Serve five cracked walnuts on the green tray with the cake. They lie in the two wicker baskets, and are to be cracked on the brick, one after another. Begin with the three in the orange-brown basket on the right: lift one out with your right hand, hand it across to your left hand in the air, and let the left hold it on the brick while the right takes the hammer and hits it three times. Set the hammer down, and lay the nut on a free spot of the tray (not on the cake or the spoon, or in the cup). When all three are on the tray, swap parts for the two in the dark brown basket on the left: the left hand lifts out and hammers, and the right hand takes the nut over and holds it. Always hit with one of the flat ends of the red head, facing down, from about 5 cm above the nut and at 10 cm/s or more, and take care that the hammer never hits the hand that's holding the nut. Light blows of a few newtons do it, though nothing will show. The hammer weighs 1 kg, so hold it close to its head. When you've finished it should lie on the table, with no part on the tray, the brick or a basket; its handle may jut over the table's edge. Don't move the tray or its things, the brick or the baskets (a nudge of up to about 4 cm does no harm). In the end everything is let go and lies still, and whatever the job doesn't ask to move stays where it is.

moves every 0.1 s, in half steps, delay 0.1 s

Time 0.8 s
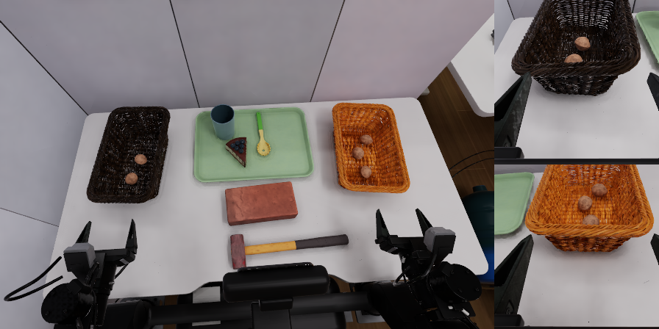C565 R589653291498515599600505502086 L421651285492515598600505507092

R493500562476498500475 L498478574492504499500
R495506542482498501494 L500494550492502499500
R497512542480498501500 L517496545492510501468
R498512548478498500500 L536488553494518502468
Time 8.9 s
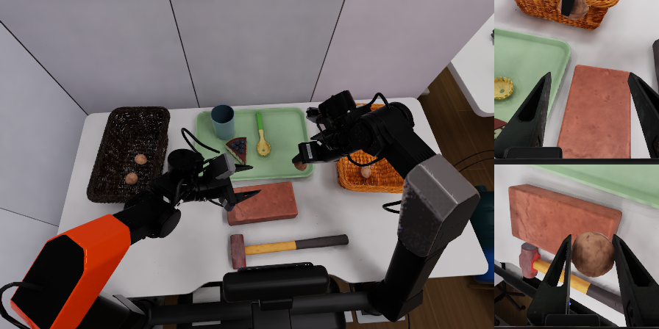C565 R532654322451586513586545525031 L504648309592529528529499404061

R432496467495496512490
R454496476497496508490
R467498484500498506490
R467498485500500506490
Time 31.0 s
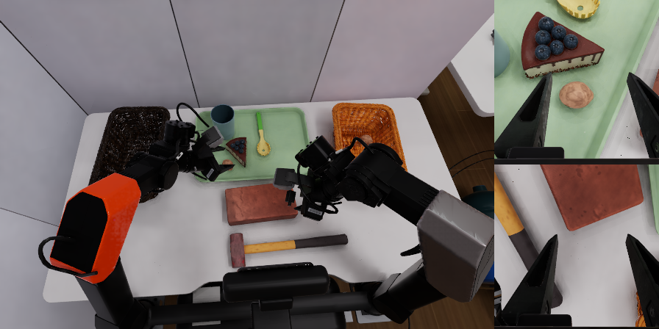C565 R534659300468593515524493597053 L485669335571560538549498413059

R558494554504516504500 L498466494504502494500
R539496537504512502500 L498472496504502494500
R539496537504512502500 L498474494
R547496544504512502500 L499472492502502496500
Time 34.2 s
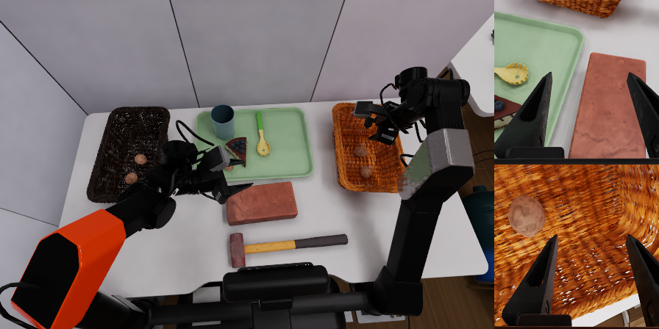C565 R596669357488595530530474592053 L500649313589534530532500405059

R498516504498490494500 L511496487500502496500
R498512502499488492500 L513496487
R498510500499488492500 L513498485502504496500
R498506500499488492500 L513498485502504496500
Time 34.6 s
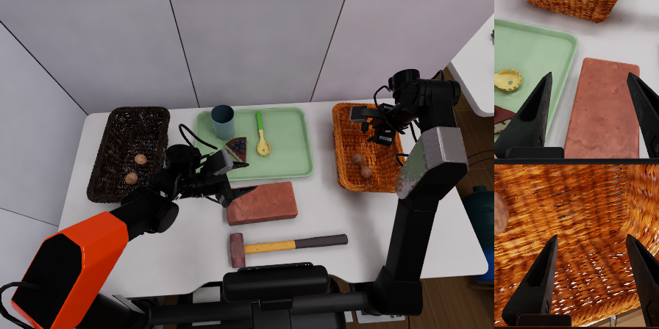C565 R596673357491596527521475594053 L502649311590532529531500405059

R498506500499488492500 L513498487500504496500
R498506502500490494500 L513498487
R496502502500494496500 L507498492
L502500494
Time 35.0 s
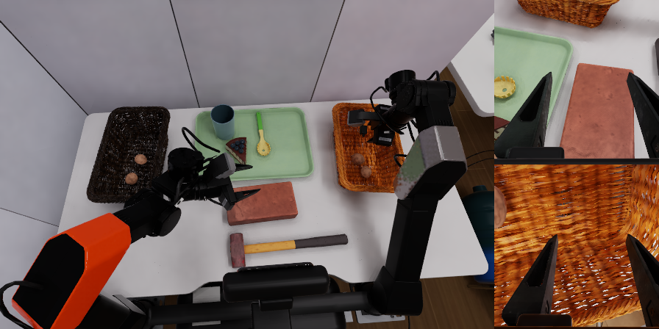C565 R596675357494596526514475596053 L504649310591530528529501404059

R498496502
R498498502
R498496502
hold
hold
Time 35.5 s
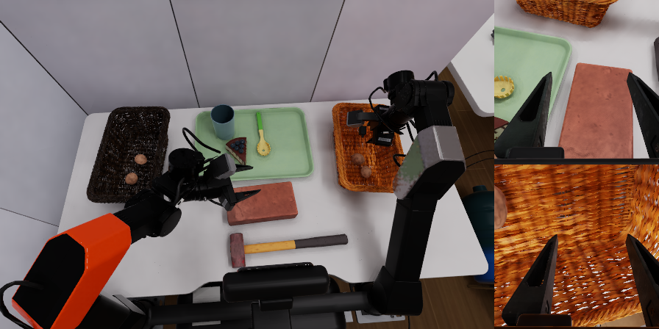C565 R596675357494596526513475596053 L504649309591530528529500404059

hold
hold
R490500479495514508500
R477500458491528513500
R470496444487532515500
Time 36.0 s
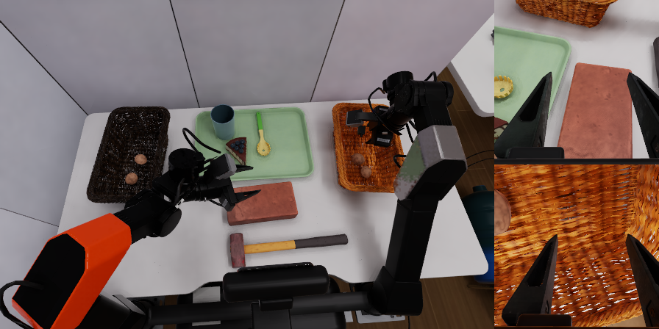C565 R595676355494597524520478595053 L505649309591530528529500404059

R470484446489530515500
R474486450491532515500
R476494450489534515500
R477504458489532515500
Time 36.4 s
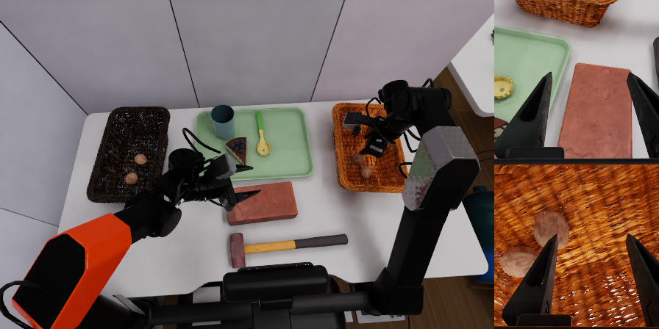C565 R589676346488598517544490589053 L505649309591530528529500404059

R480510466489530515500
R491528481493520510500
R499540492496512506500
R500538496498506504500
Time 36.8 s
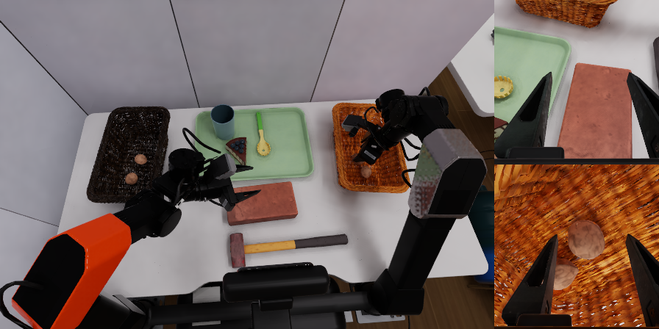C565 R586680341483598514558499581053 L505649309591530528529500404059

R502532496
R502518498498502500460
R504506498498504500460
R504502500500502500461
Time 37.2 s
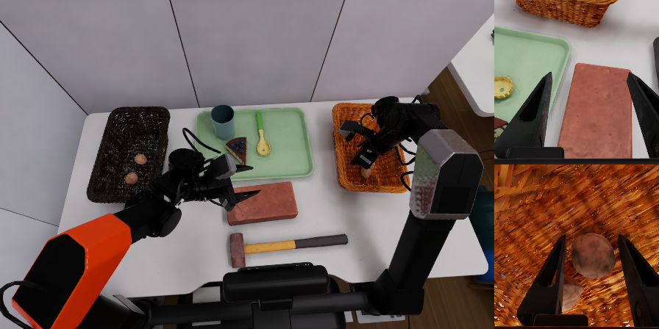C565 R586685340482598513559500581036 L505649309591530528529500404059

R502500500500502502470
R502500500500502502470
R504500500500502500470
R498468498504506504490
R492434497509510511490
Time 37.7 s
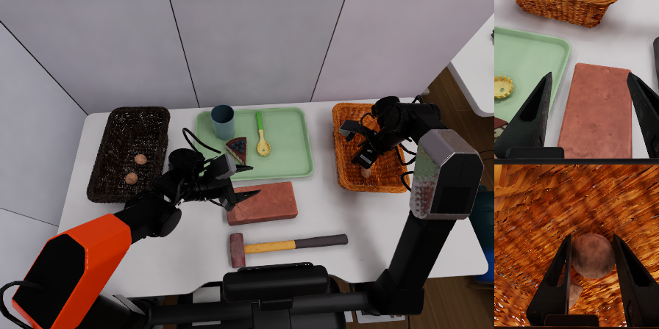C565 R586685340482598513560501580032 L505649309591530528529500404059

R480400497513512515490
R472384494515514515490
R453388486511516519490
R435398479506516523490
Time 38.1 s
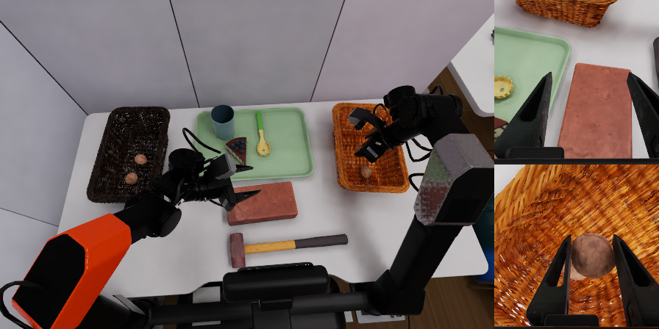C565 R582668339474595520568504573032 L505649309591530528529500404059

R428428475499514520490
R428456475495512516490
R430472475493510516490
R428484473491508515490
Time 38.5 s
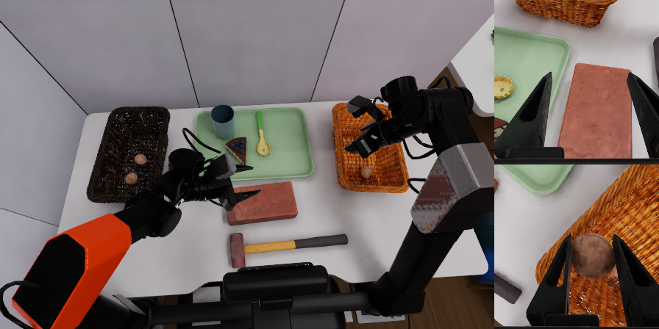C565 R568656334464591522575514564032 L505649309591530528529500404059

R428490471489508515490
R426492468487508515490
R428494469487510513490
R426494470487510511490
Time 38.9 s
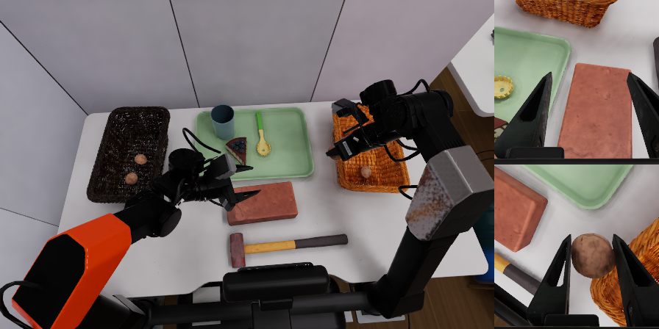C565 R555655329457589516578528556032 L505649309591530528529500404059

R426494468489508511490
R426496470489508513490
R428496469487510513490
R428496469487510511490
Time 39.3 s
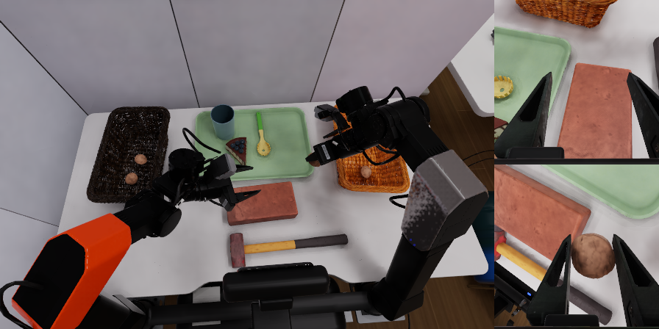C565 R540654324451586512580539545032 L505649309591530528529500404059

R426496468489508511490
R426496468489508511490
R434498471489508509490
R455498479493504508490
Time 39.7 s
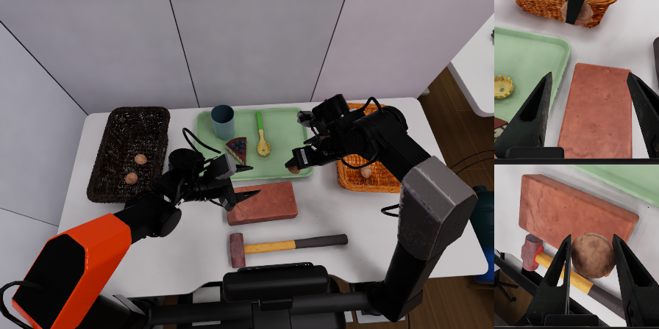C565 R527654319446583509580548535032 L505649309591530528529500404059

R463498483496504506490
R465498483494506506490
R465498481496504506490
R473500486496502504490
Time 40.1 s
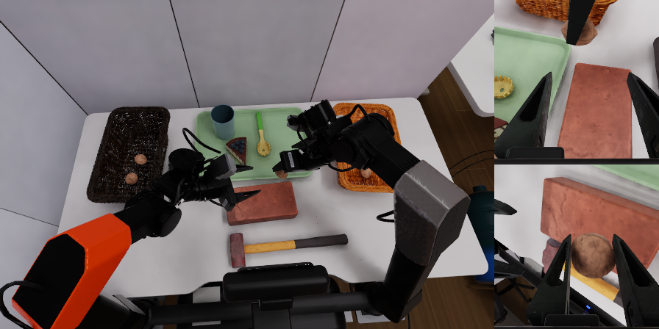C565 R519654316443582508580553529032 L505649309591530528529500404059

R477498488496502504490
R479498490
R481498491498502502490
R483500491
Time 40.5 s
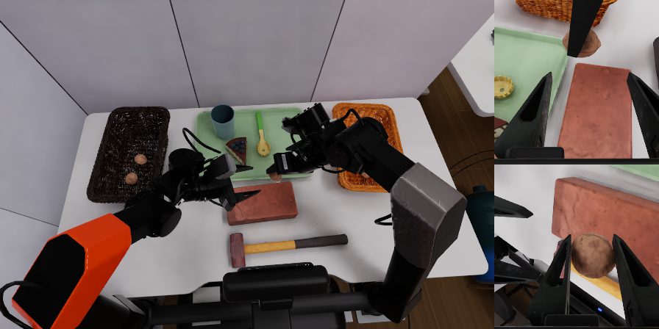C565 R515653314441580508579555525032 L505649309591530528529500404059

R483500491498500504490
R484500493
R490502493
R492500495
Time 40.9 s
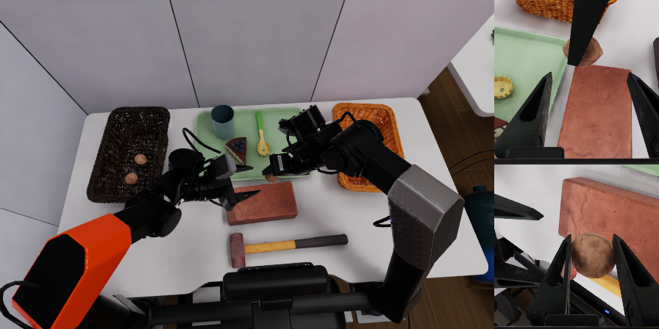C565 R513653313440580508579557524032 L505649309591530528529500404059

R496500498
R496500498
R498500496
R498500496
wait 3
L523506510
L547512518
L555518520
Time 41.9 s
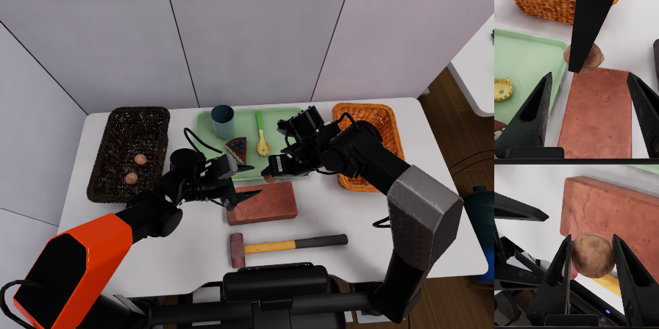C565 R512653313440580507579557524032 L507649310591529528529500404059

L549522518
L535518515
L527514510
L516508507500500500460
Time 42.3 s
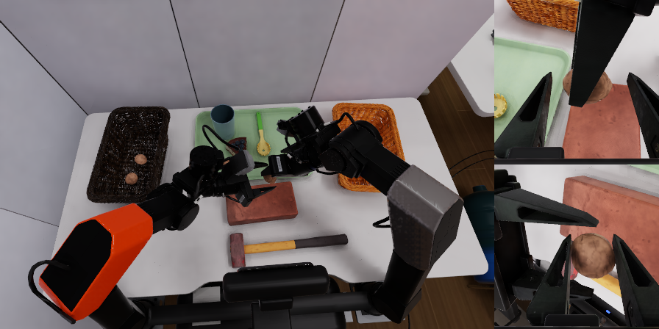C565 R512653313440580507579557524032 L515651313591530527529500404059

L510504505500500500460
L504502504500500500460
L504502502500500500462
L504502502500500500462
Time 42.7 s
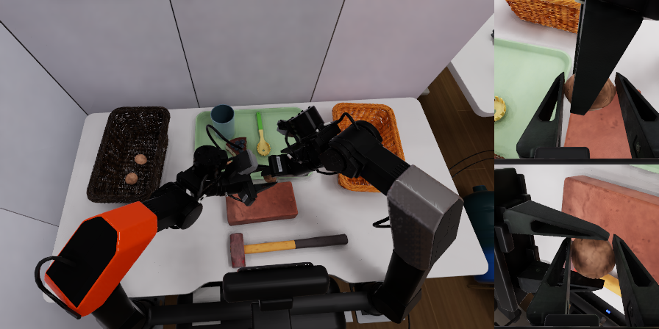C565 R512653312440580507579557524032 L516652313591530528529500404039

L504502502500500500462
R500498500500502500524
R498496500500502500524
R498498500500500500519
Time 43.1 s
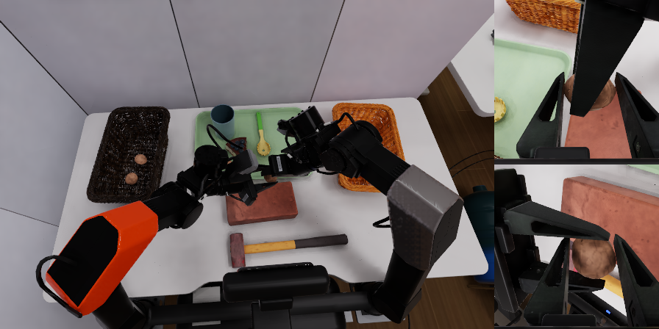C565 R512653313440580507579557524042 L516652313591530527529500404039

hold
R514482495502494498500
R529464486504490498500
R522464474512480497500 L494504498
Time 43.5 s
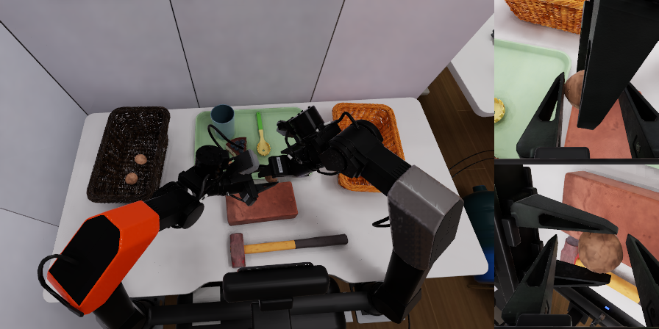C565 R513652311441580505578556526053 L517652313591530527529500404039

R515472463518472497500 L488510493
R499488454518468495500 L487514491
R492498449518466495500 L485516491
R484510449517466493500 L483516491
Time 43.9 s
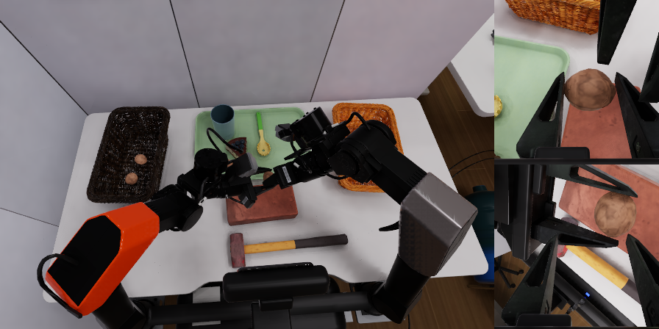C565 R514648304441581503572551548053 L516654312591530527529500404039

R482516450517466493500 L481518491
R482522450519466493500 L481522489
R481526452519466493500 L479522488
R483528455517466493500 L479526488
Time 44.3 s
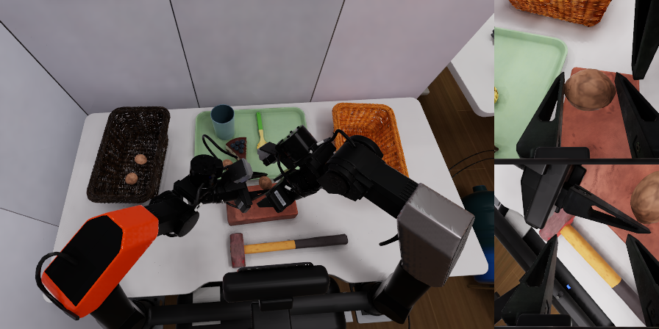C565 R511651295445583499559540570053 L513658310591530528529500404039

R483530459516466495500 L479526490
R485536461517466493500 L481528491
R487538461519466493500 L481528491
R487540465519466493500 L483530491
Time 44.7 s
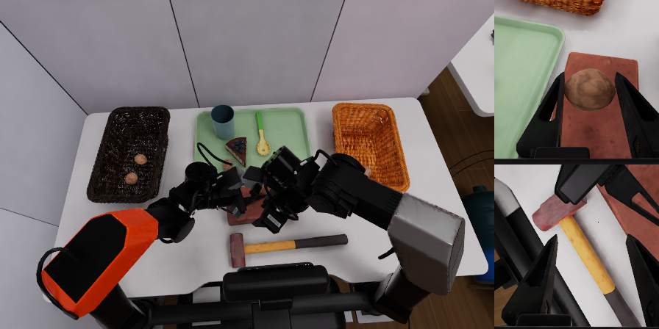C565 R507657287448585496541529586053 L510662308592529528529500404039

R489542465517468493500 L485534491
R486546467517468493500 L487536491
R488548467517466493500 L486538493
R490546471517468493500 L488536495
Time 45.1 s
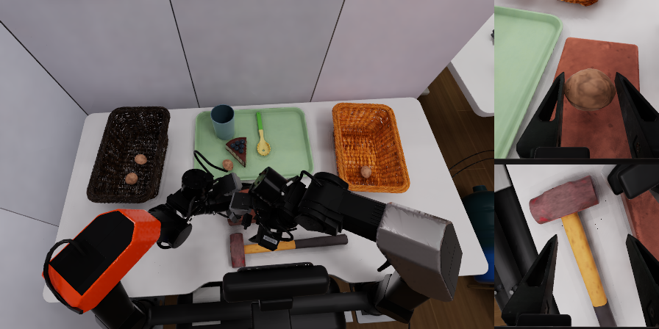C565 R504665280451587496520516597053 L507667306592529528529500404039

R492542477513474493500 L490532495
R493536481511480493500 L492528497
R497524490506488494500 L494518500
R499520490504490496500 L496514500
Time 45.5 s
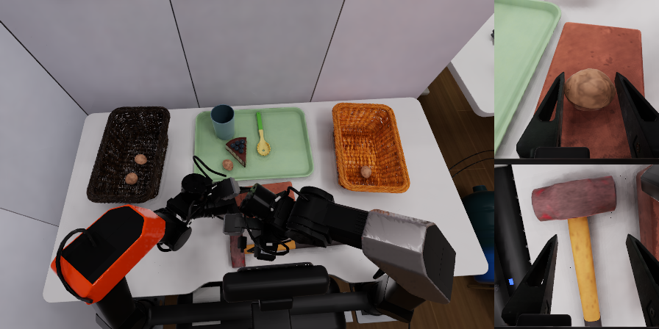C565 R502671276455589496504507600053 L506672306592529528529500404039

R498518494506490498500 L496512500
R499520492506490496500 L496514500
R499518492504490496500 L496516500
R497518492504490496500 L496514500
